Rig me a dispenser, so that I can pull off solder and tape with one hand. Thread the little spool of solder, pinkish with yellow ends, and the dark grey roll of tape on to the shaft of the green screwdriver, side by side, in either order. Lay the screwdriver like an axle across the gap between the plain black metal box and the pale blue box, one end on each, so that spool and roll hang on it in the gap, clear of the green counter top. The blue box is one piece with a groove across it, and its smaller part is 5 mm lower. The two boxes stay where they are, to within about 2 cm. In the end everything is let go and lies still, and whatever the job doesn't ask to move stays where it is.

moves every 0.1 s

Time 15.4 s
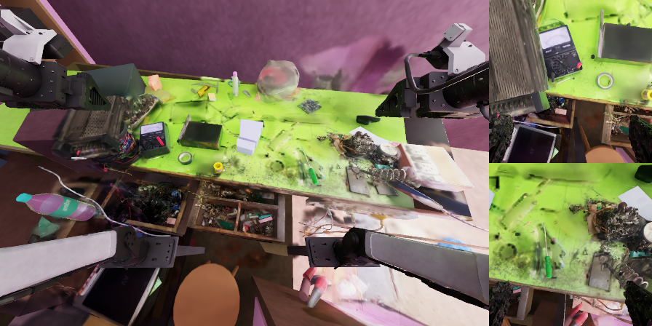C560 R592558316501587548600500500094 L416559319501588547600500497094

R496514497500499500493 L506513503497504501500
R493528494500498500493 L513527506494509502500
R491537491 L518537509491512503500
R489531493505497499493 L519539512491514505500
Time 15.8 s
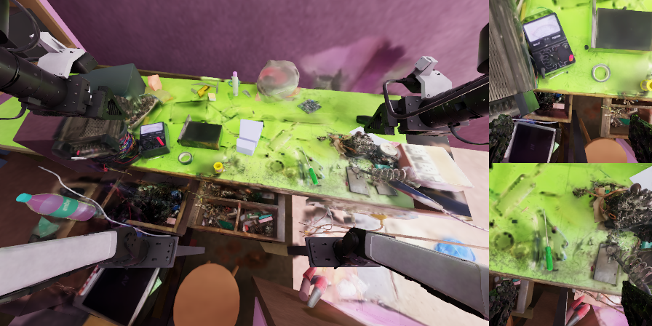C560 R590570313499591542600501501086 L421567320505592540599500490094

R488527497508497499493 L517538514492514506500
R489527499508498499500 L516538513492514506500
R489529500507498499493 L516538513492515506500
R490530500507499499494 L516538513492515506500
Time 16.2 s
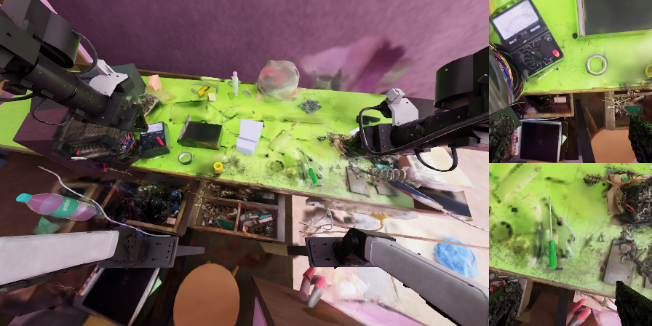C560 R586583309497590543600501506076 L427580323506595529597501476094

R491530500507499499500 L516539513492515505500
R491530500507499500493 L516540512492515505500
R491530500507499500493 L517540511492515505500
R491530500507499500500 L517540510491516506500
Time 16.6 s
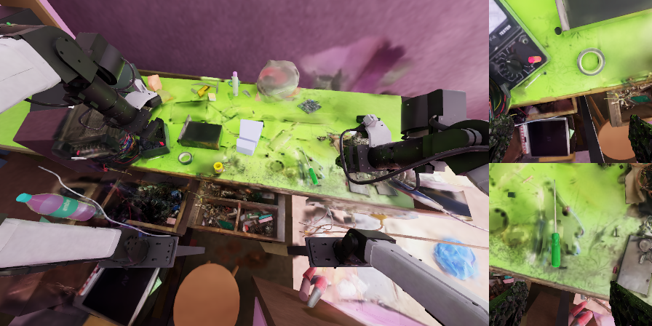C560 R582597306495590543600501509069 L433593327506598519592502462094

R490531500507499500493 L518540510491516506500
R490530501507500499493 L517541510490516506500
R491528502507500499500 L515539508491515505500
R494516505507501500500 L510529505493511504500
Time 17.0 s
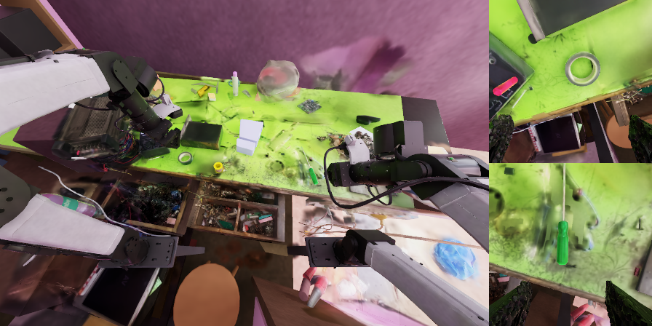C560 R579609303494590543599500513062 L438604330504599510587501450094

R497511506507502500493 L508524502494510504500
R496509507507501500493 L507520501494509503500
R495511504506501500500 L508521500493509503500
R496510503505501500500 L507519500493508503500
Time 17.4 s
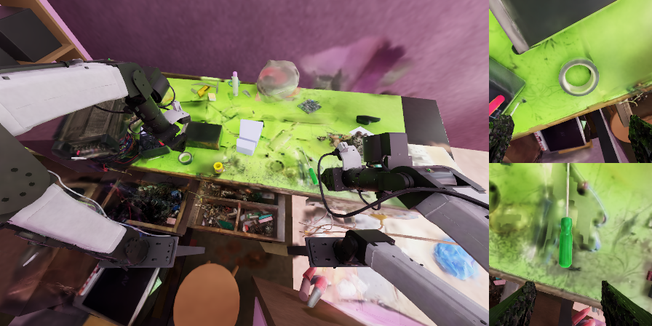C560 R577615302494589544599500513055 L441611332503600505583500444094

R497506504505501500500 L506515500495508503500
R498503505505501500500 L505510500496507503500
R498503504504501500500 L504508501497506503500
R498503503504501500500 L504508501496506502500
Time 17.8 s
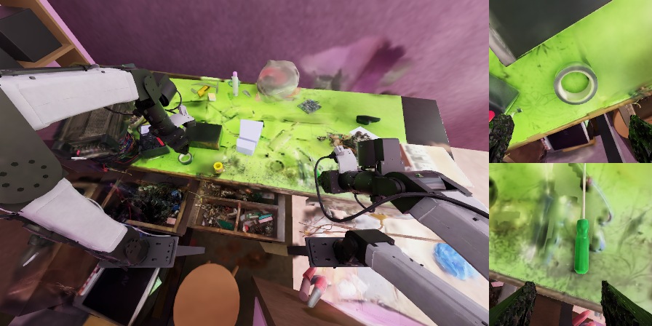C560 R577619302494589545599500514055 L443615332502600502580500440094

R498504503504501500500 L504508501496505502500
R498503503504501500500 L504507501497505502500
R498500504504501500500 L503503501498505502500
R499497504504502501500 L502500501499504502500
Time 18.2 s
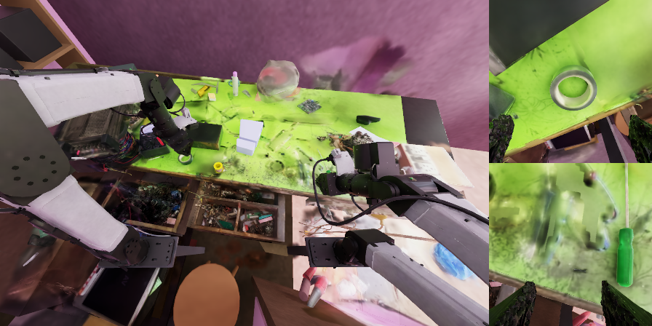C560 R576621301494589545599500515055 L444618333501600500578499438094

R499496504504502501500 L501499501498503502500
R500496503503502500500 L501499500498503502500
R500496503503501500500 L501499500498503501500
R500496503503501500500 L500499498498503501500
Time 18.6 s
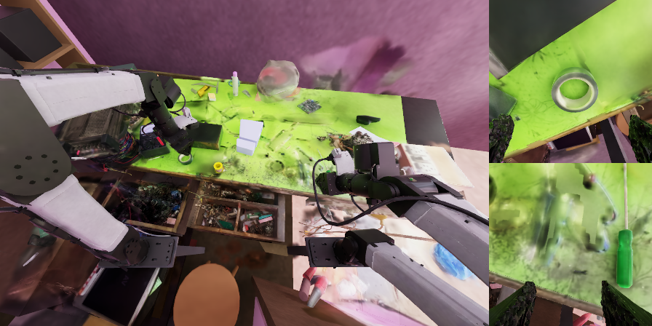C560 R576621302494588547599500514055 L444618333501600501578500437094

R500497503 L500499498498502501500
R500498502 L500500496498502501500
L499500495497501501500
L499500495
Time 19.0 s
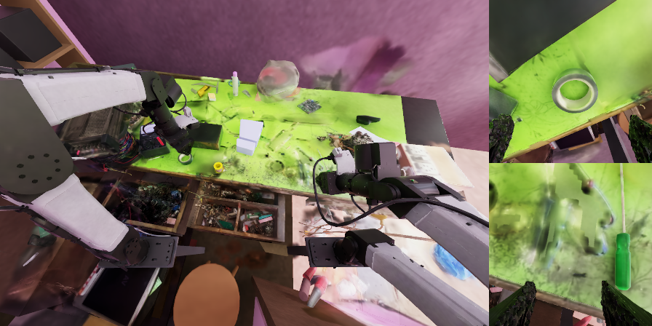C560 R576620302494587548599500513055 L445618334501600501576500435094

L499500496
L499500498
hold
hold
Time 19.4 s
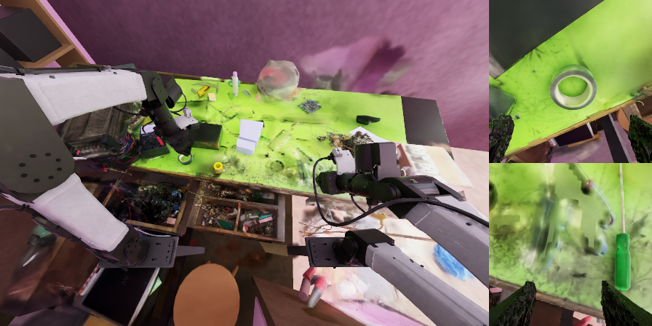C560 R576620302494587548599499513055 L444618333500600498576499435094

hold
hold
R514504499 L500503499501506500500
R529507499500501500500 L500507499501513500500
R528507499 L500507498501513500500
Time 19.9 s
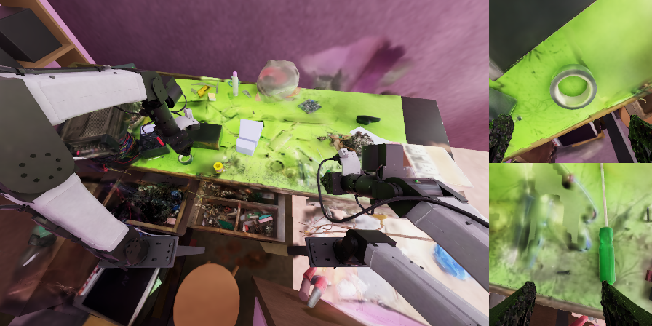C560 R583621302499588548600498506055 L444618333500600498573499431094

R525508500500496501500 L501510498501517500500
R523510502501493502500 L501513497501519500500
R519510502500494503500 L501512498501517500500
R508518508500492503487 L502516498501517499500
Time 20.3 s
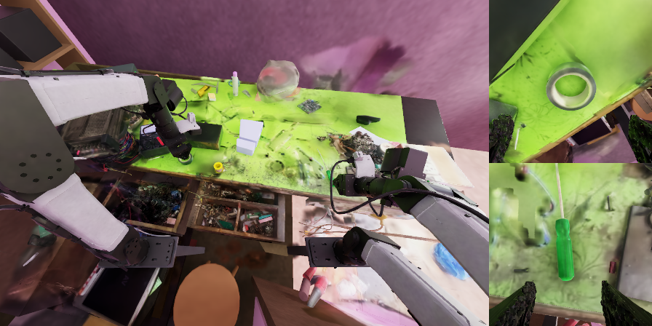C560 R593624301502588548600497503052 L444620331499600498561499421094

R497523515501490503487 L502520499502517499500
R496519513502492503493 L502519499501513499500
R496512514504494503500 L502523500502508499491
R496505515505495502500 L503524502502505499491
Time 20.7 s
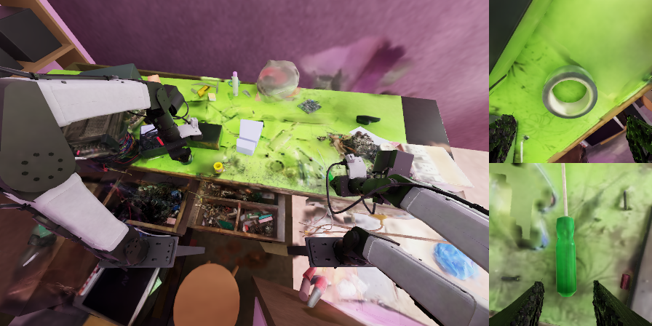C560 R593631303499589546600498507043 L444624331499600498552498415090

R495507512503496503500 L502527500502503500495
R495508508502496503500 L502525501
R494506506501496503500 L502518502
R493506505501496504500 L502515503
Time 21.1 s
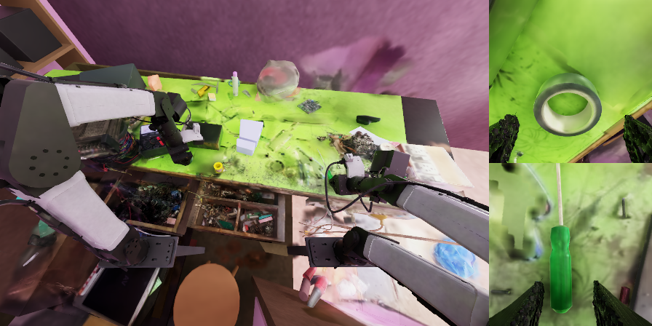C560 R594632305499588548600497507043 L444630330499600497550498414086

R492506505501496504500 L502514502
R492508505500497504500 L502516500
R492508505500497504500 L502517498
R492508505500497504500 L502517498
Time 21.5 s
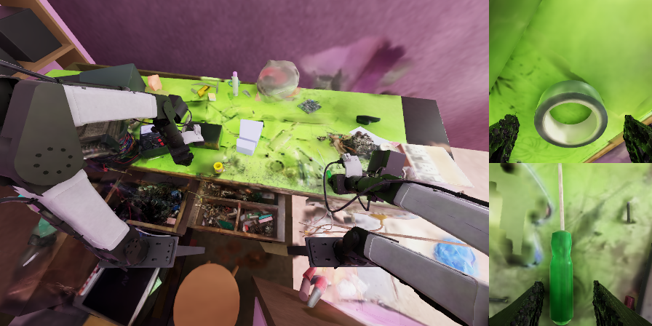C560 R594634307499588548600496509043 L444632331499600499550499414086

R493507504500497504500 L501516499
R493506502500498504500 L501513499
R493504502500498504500 L501510499
R493504500499498504500 L501508498
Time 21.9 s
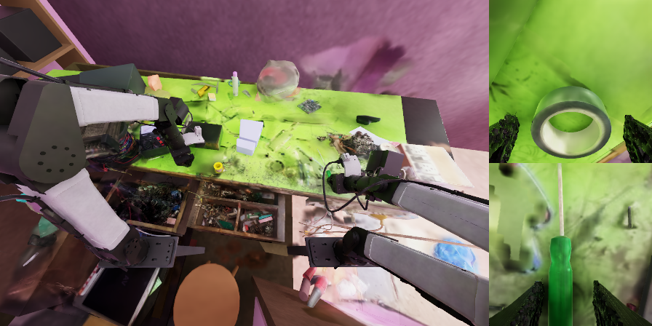C560 R594635308499587549600496509043 L444634331499600499550499413086

R493504499499498504500 L501507498
R493504499499498504500 L501507497
R493504499499498504500 L501505498
R493504498498498504500 L501503500
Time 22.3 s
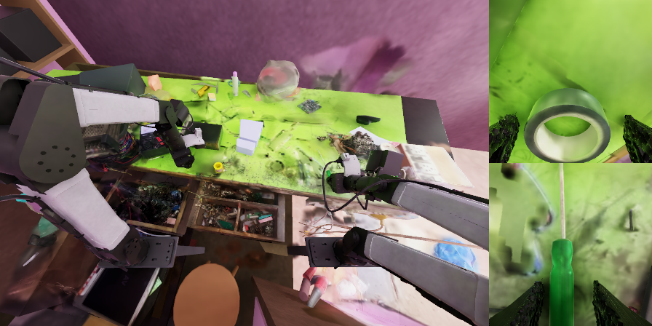C560 R594635308498587550599496510043 L444636331499600499550499413086

R494504497498499504500
R496504496498499503500
R497504496498500502500
R498503495
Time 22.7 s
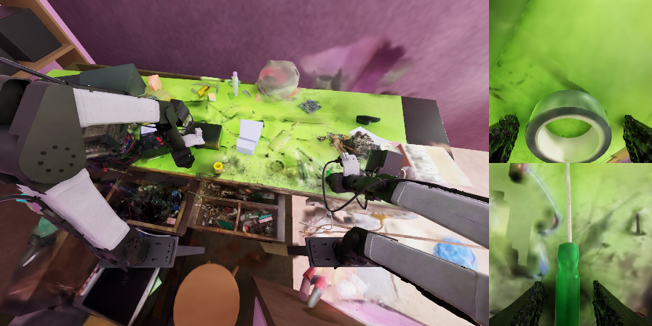C560 R593635309495586551599499511042 L444636331499600499550500413086

R499503495
R499503495
R499503495
R499503495
R499503495
R500503496
R500503496
R500502497
R500502497
R500502497
R500502497
R500502497
R500502497
R500502497
R500502497
R499502497498499500460 L500501499499500500460
R499502497498499500460 L500501499499500500460
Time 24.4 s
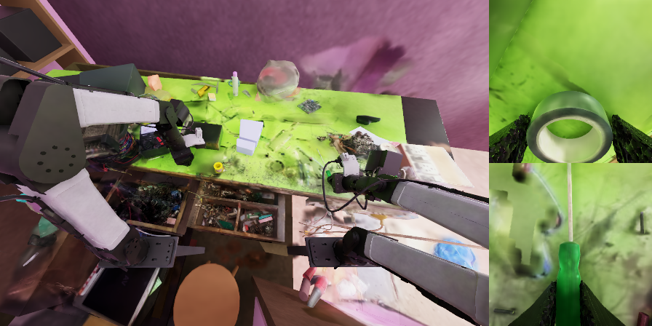C560 R592635309494586550599500511020 L445636331499600500550500413066

R501502498498500499481 L500501499499499499460
R503502498498501498483 L499500499499499500460
R503502498498501498483 L499500499499499500460
R503502498498501498483 L499500499499499500460
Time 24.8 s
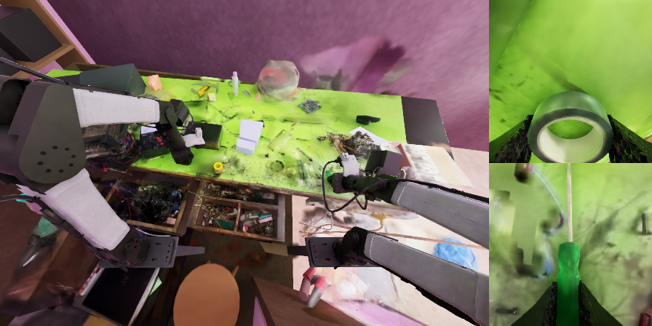C560 R592635309493586550599501511018 L445636331500600500549500413056

R501485500499493499490 L500489499502501493490
R498468502499485499490 L502477500504503485490
R492455507500477500490 L508468503506505478490
R488444519506473500490 L514460506508506473490
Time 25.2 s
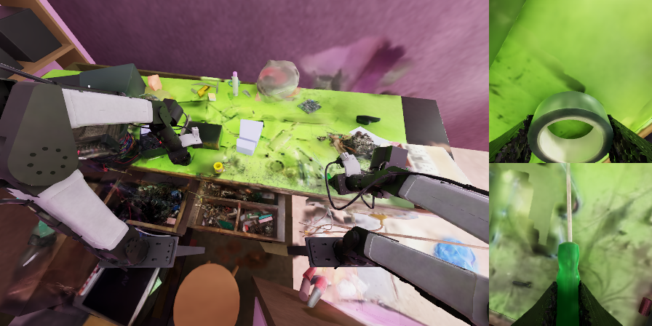C560 R590631305486590541597505523018 L444634330510600500547496412056

R484442530510470500490 L523456513511507471490
R480445535512470501490 L530455514512508470490
R475454539512469501490 L535457518513508470490
R469460541511469502490 L537458522513507469490
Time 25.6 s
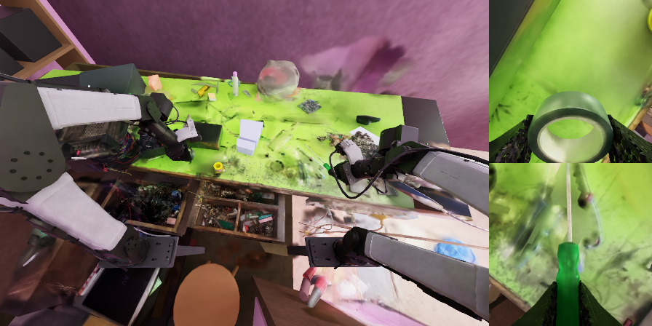C560 R584620311472589536587508548018 L451628332533594503540489409056

R466466545512470502490 L538456526514506469490
R466469549513472502490 L538455528515506469490
R473473544514478502490 L531458527514505475490
R473475545514479502490 L531459528514504475490
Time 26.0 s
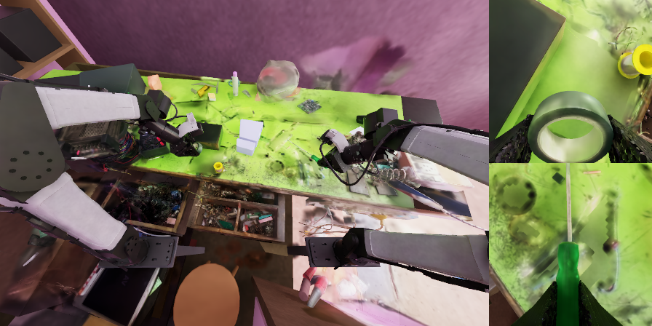C560 R575618319462588527572510568018 L459623335554584507533486407056

R470475547514479503490 L533460530513504475490
R472475546514481503490 L529463527512504477490
R470475548515480503490 L530465527511504476490
R468475547514479504490 L530466525511505475490
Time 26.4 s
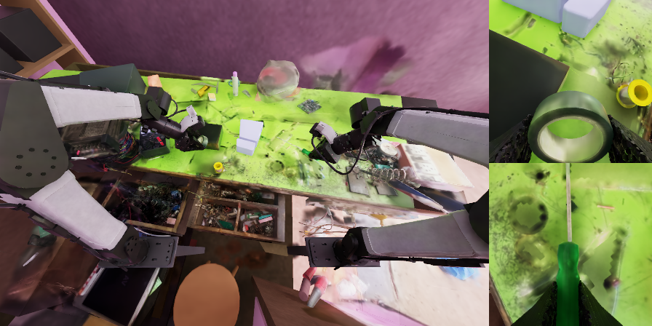C560 R567617327456587521559511580018 L466618340568573511528488405056

R470476545514481504490 L527468523510504477490
R468477545513480505490 L527467523510504476490
R466477544513478505490 L529464524510504474490
R468478542512480505490 L527466521509504476490
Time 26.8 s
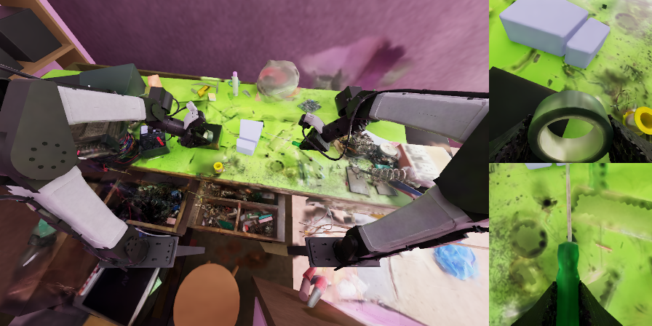C560 R559615336450586514543510590018 L472616345579559513523490403056

R465478541512479505490 L529467520509505475490
R464479540511478505490 L531466519509506474490
R467479538511481505490 L528468516508506477490
R466481537510480506490 L528469515508507476490
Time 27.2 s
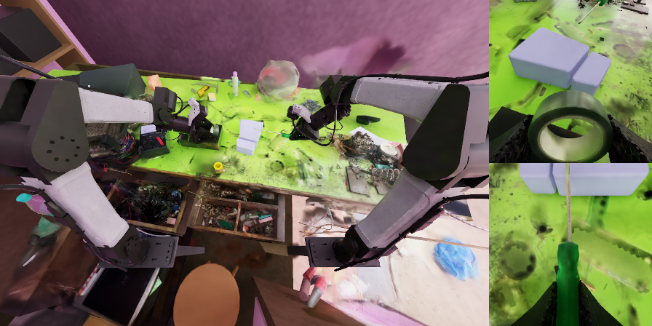C560 R551614345447585506525508596018 L478612350589543514519492402056

R467481532509481506490 L527469513508507477490
R467481534509481506490 L526470512507507477490
R474484524508485506490 L520473507505506482490
R477485520507487506490 L516473507506506484490
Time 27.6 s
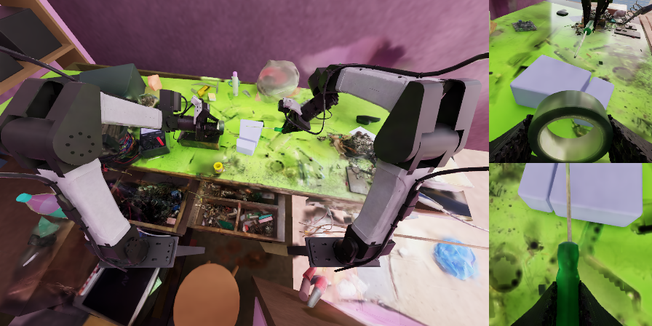C560 R544613352445584499510507599018 L484610353595529513516494401056

R480485518507489506490 L514474506506505486490
R478484522508489506490 L514476505505505487490
R478485520508490506490 L513479503504506488490
R480486518507491505490 L512479502504506489490
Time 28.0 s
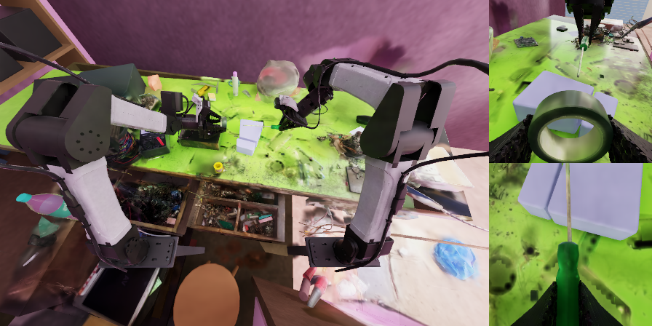C560 R541612355444583496503507600018 L487608355597521513514495401056

R482487516507492505490 L510480502504505490490
R483487516507492505490 L510481501504505491490
R483488516507493505490 L509481500504505492490
R483488516507493506490 L509483500504505492490
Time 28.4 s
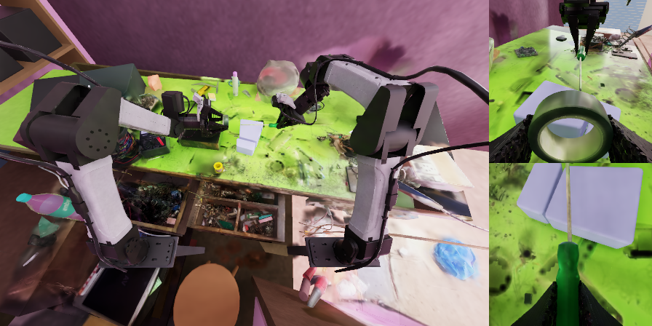C560 R539612357444583493497507600018 L489606356598514512513496401056

R485489513506494506490 L507484499503505494490
R486489511506496505490 L505486498503505495490
R488489510506497505490 L504486497502504497490
R488488511507497505490 L503487498502504497490
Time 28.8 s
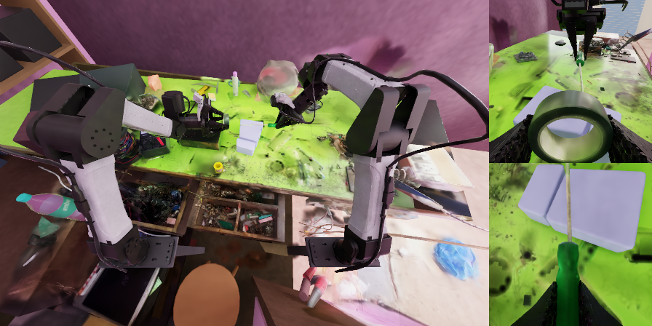C560 R538612357444582490494508600018 L490605357599511511512497401056

R488488512508497505490 L503488497502504497490
R488489513508498505490 L503488497502504497490
R490491512507498505490 L503489498502503498490
R493494510506499504490 L502492500502502499490
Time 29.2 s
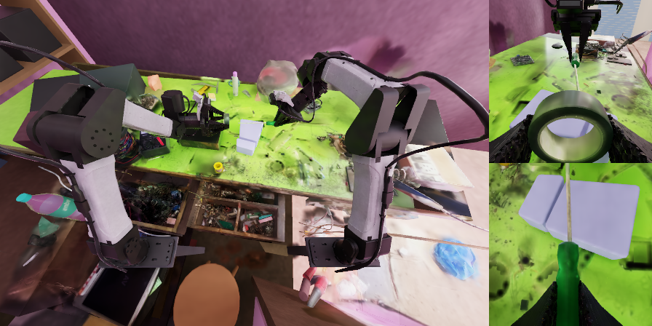C560 R536610358442581492492504600017 L490604355599509509509497400056

R496496510505499502490 L502493501
R498499507503500501490 L501494502
R500500505 L500494503
L500495503
